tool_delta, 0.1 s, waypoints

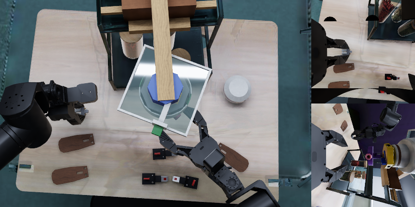R 37 1086 182, -66 21 72, 74 0 68, 79. L -231 1153 208, 14 99 5, 10 3 -99, 25. Camera 1206, 0 98 20, 100 0 0

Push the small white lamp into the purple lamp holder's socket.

R500500500500500500501 L531509482510523492487
